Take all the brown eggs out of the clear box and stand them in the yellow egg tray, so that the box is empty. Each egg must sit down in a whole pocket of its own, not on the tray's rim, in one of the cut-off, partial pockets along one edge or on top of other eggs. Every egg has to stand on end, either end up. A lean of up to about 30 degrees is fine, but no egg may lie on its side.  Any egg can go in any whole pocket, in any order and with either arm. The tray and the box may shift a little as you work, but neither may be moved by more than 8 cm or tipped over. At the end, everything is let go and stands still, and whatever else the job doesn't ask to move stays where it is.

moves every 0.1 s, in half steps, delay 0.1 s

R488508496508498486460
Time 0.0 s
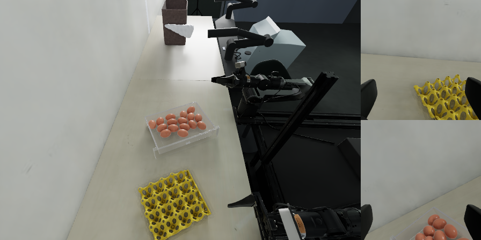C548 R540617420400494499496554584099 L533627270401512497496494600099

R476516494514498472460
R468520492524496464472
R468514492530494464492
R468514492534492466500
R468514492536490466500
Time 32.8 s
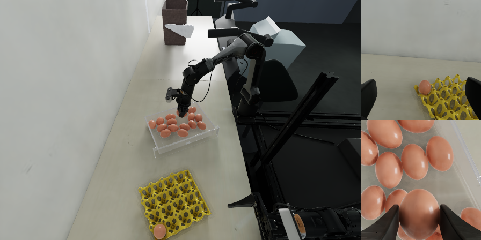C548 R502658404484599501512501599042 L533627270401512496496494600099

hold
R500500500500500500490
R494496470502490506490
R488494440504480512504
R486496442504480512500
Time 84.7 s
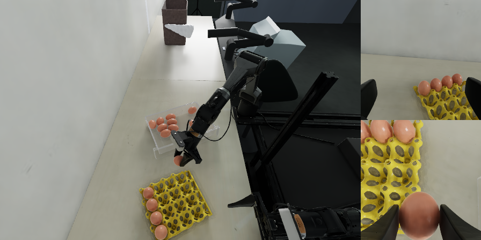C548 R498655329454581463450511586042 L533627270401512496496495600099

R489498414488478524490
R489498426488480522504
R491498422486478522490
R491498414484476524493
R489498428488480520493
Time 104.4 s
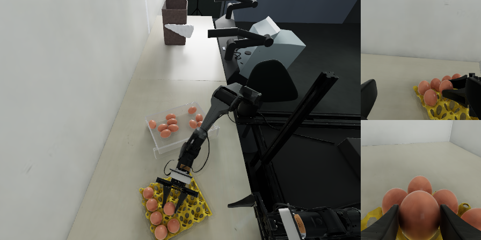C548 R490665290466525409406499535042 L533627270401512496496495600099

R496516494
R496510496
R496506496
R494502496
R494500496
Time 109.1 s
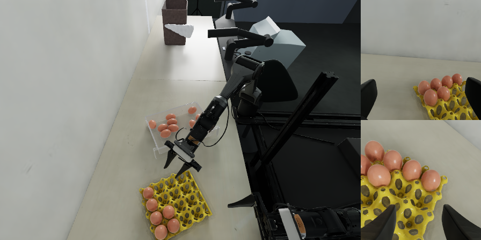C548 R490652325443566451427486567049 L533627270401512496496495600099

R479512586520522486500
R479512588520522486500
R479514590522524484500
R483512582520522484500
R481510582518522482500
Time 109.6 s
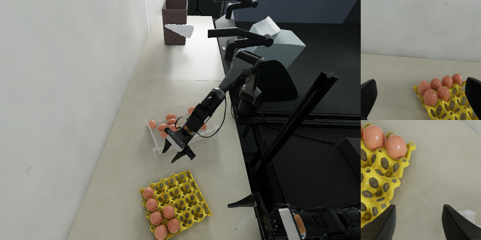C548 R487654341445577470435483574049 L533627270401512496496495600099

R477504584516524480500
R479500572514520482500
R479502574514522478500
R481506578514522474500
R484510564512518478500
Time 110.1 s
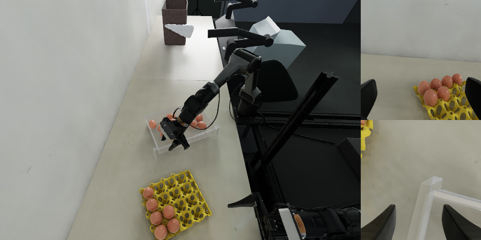C548 R484654357454588487445484582049 L533627270401512496496495600099

R485522570510518472500
R485528576510520466500
R488524558508516474500
R490524556506514472500
R490524552504512472500
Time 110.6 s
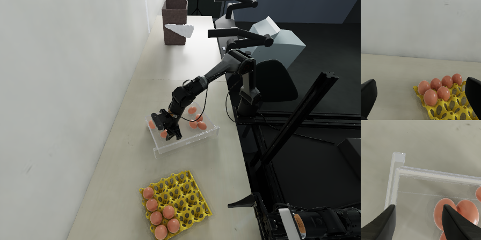C548 R482656369468595496452488587049 L533627270401512496496495600099

R490524552504512470500
R492524548502512474500
R494522540502510478500
R496522532500506482500
R496520526500506486500
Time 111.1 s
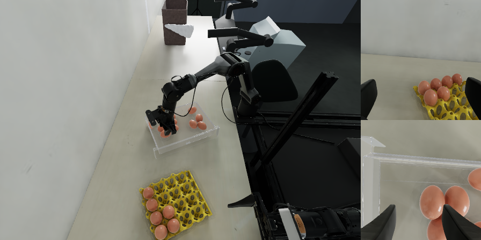C548 R481659377485599498457495590049 L533627270401512496496495600099

R496518522500504488500
R494516522500504488500
R494516522500504488500
R496516522500506488500
R496516518502504490500
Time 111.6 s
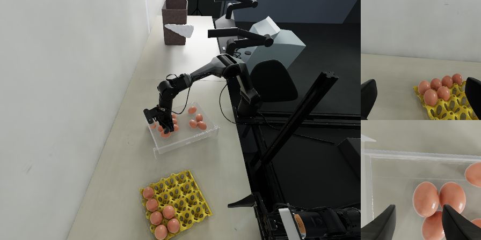C548 R480660381491600498459498591049 L533627270401512496496495600099

R496512512502504494500
R498512508
R498510506
R496510506
R496510506
R498508506
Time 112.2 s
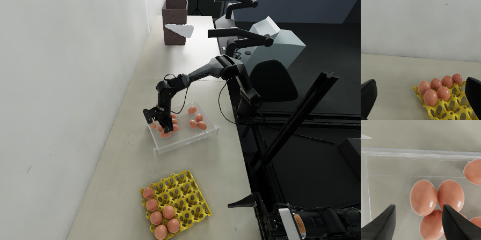C548 R480661381492600498459498591049 L533627270401512496496495600099

R498504504
hold
hold
hold
hold
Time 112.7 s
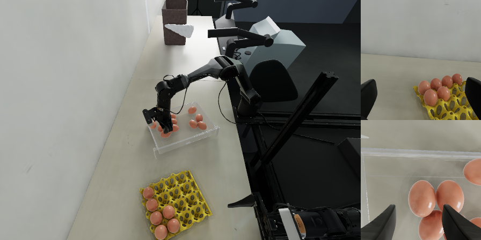C548 R480662382493600499459498591049 L533627270401512496496495600099

R502520500504500498500
R504542500510500498500
R504554500514500500500
R504558502518498500500
R500552500514498502500
R498544500510498502500
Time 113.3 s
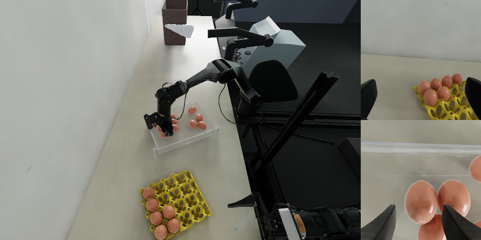C548 R481670382495600507460492591049 L533627270401512496496495600099

R498534500506498502500
R498530500504498500500
R498524498
R500522498
R498514498502498502486
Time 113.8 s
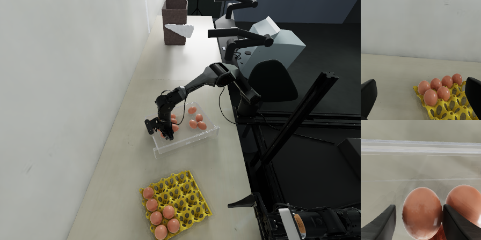C548 R481676383497600509460490591049 L533627270401512496496495600099

R496508498502498502486
R498506498502498502493
R498506498502496502493
R498488496502496506493
R498472496500496510490
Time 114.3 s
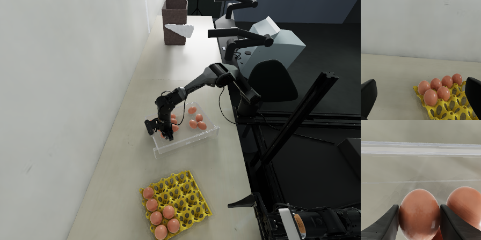C548 R481676383496599510460490591042 L533627270401512496496495600099

R498450494498496522490
R496428490498494532490
R492418484496492542490
R490420482494490544490
R490426480492488544490
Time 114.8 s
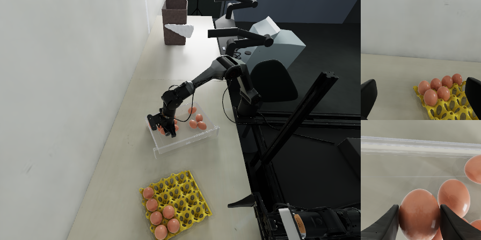C548 R481665382479597508459483590042 L533627270401512496496495600099

R490428478490488544490
R492448482492490532490
R492468486496494520490
R496482492498496510490
R498486496498498506490
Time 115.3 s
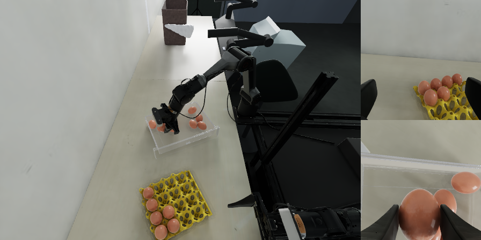C548 R480658380462592504458479589042 L533627270401512496496495600099

R498486496
R498486494498498506490
R498488494
R498492498
hold
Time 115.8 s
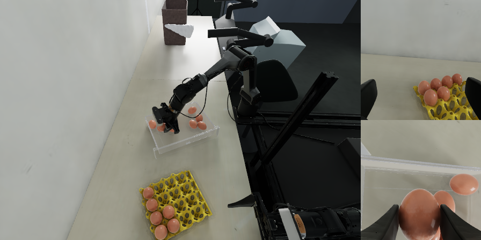C548 R480657379460592503458479588042 L533627270401512496496495600099

hold
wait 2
R500498470498492506490
R502496438494484514490
R502496436494484514490
R503494430490482516490
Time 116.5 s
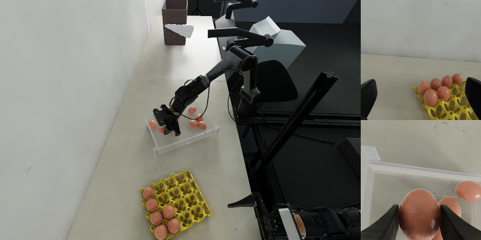C548 R481656371454589497453479585042 L533627270401512496496495600099

R503494424488480518490
R501494426488480520490
R503494418486478520490
R503492414484476522490
R501492422484478520490
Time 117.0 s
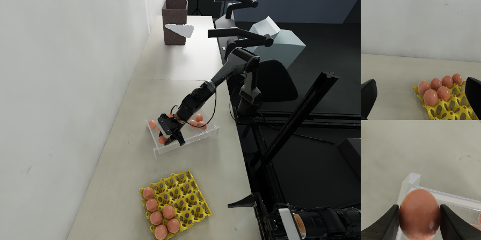C548 R481656356445582483444479580042 L533627270401512496496495600099

R503496420482478518490
R503498416480478516490
R503504426482480514490
R505510424480478514490
R505512418478476514490
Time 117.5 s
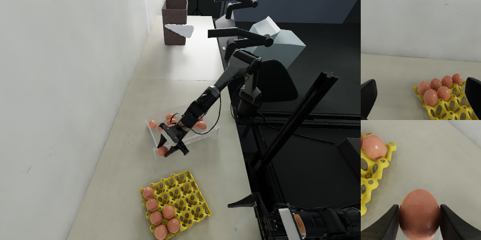C548 R481653339439569461433482572042 L533627270401512496496495600099

R505512430480480510490
R505510426478480512490
R505508420474478514490
R502508436480482510490
R505510430476480512490
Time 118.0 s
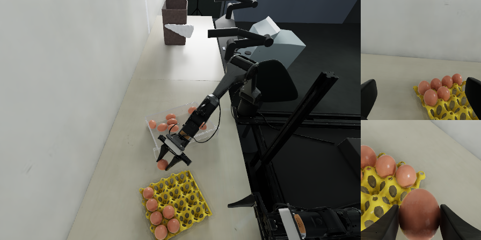C548 R483654324441556442425487564042 L533627270401512496496495600099

R503510422470476514490
R500506438476482512490
R500508436474480510490
R501512432470478510490
R500508446476482508490
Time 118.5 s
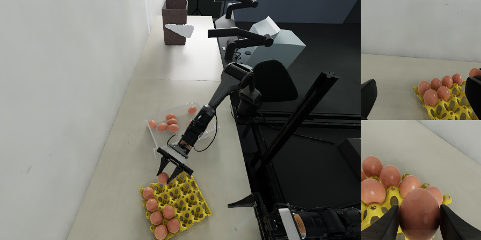C548 R484656312446541427417492556042 L533627270401512496496495600099

R502518452476482506490
R500520456476484504490
R498522458474484504490
R496518474482488502490
R492518484488492500490
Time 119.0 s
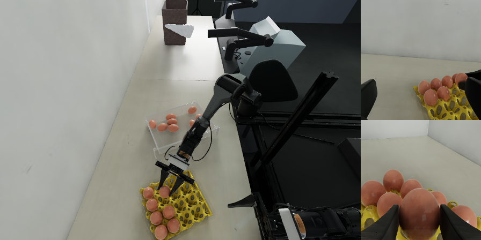C548 R486661302456528415411498545042 L533627270401512496496495600099

R490518490492496500490
R490518490494498500490
R490520492494498500490
R492518494
R492516494
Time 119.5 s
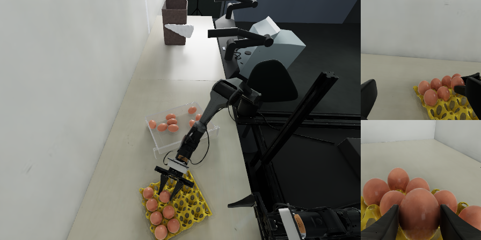C548 R486664301458525413410499543042 L533627270401512496496495600099

R490518496
R492516498498500500490
R492512498
R492506500
R492502500
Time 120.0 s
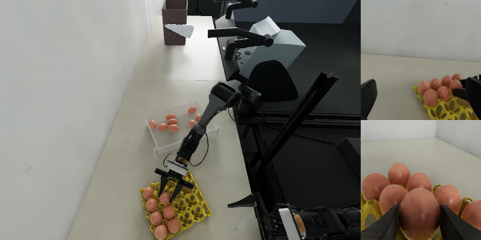C548 R486667300459525412409500542042 L533627270401512496496495600099

R492502500
R492502500
R492502502
R494502502
R496500502
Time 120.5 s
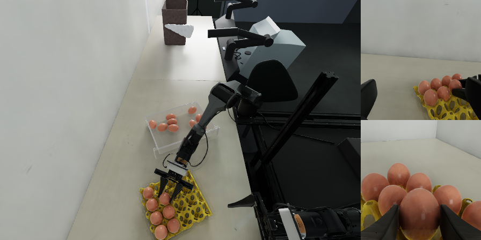C548 R485667300459525412409499542042 L533627270401512496496495600099

hold
hold
hold
R498500500500500500514
R498498500500500500511
R500498500500500498506
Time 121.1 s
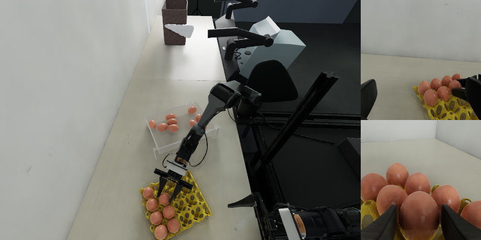C548 R485667300459524412409499543052 L533627270401512496496495600099

R500500502
R504482508504504500500
R506464514508508502500
R510450528518514500500
R512444538526520498500
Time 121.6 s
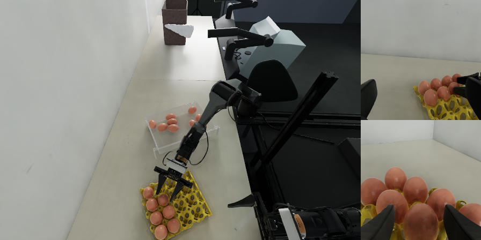C548 R484661303454528416412499547052 L533627270401512496496495600099

R520450546534524496500
R522458550536524494500
R524468556538524488500
R526472560536522484500
R520486544526514488500
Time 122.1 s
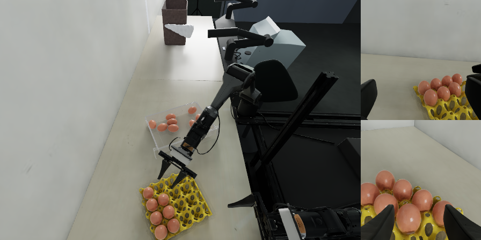C548 R487650313444546432420492560052 L533627270401512496496495600099

R516500526516506494500
R512508512510502496500
R512510508508500498500
R510508506506500498500
R510504504
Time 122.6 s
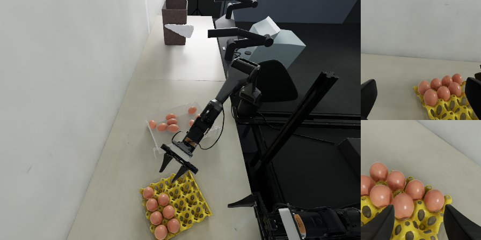C548 R488650315443550435422491561052 L533627270401512496496495600099

R508504502
R506502502
hold
hold
hold
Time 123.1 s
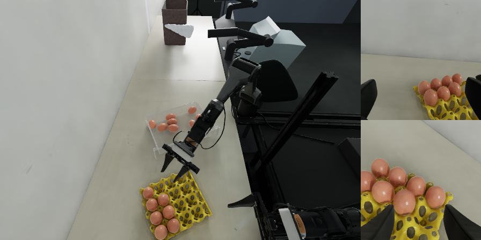C548 R489650315443551435422490561052 L533627270401512496496495600099

hold
R494504530508506498500
R488508560516510494500
R488508556516510494500
R479508568518514492500
R479510578522516492500
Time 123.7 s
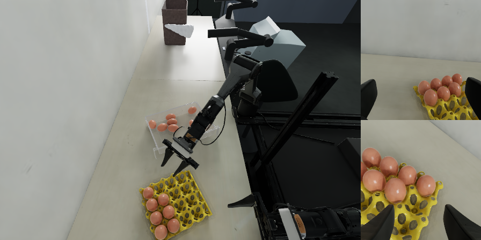C548 R488651323442558443424487564052 L533627270401512496496495600099

R479512584524516492500
R479514590526518490500
R479514592528518490500
R481512584526516490500
R481512586526518488500
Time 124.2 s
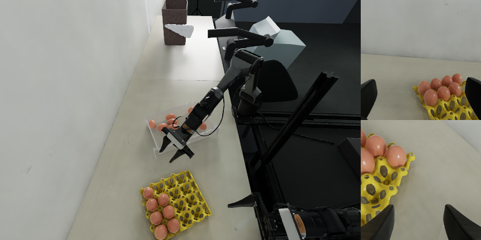C548 R485653340440570461431479569052 L533627270401512496496495600099

R479512588528518486500
R479508576524516488500
R477504576524518488500
R477502580526518486500
R479502570522516488500
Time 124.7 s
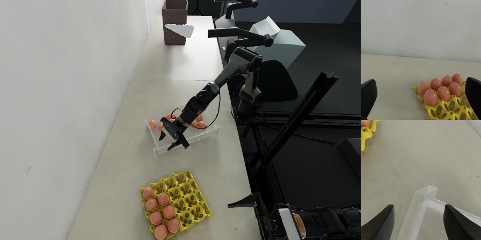C548 R482655356444581482437473573052 L533627270401512496496495600099

R479508576524516484500
R479516580526518480500
R484516564520514482500
R485524568522516478500
R485526574524518474500
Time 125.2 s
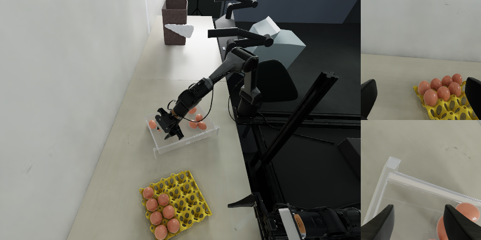C548 R479655370453588500441468574052 L533627270401512496496495600099

R488522558520514480500
R490522558518514478500
R490524556518514476500
R490524554516514476500
R494524550514512478500
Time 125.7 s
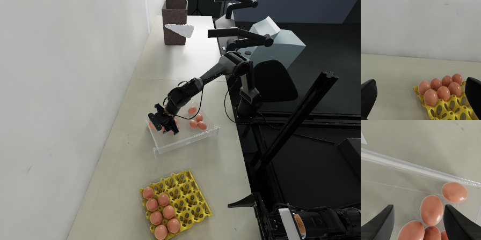C548 R477658381467593516443467576052 L533627270401512496496495600099

R494522542512510482500
R494520534510508486500
R494518530508508488500
R496516526506508490500
R496516526506508490500
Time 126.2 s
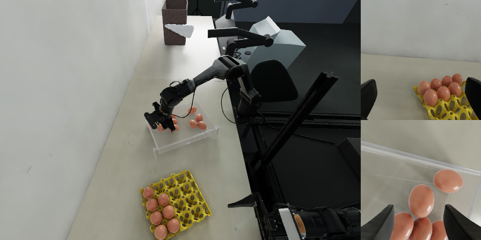C548 R476660387477595523444468577052 L533627270401512496496495600099

R496516524506506490500
R494516524504506490500
R496514520504506492500
R496512514502504494500
R498512510
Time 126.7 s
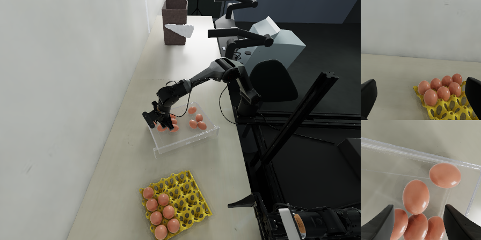C548 R476661390481595525445469577052 L533627270401512496496495600099

R498510508
R498510508
R498510508
R498508506
R498504504
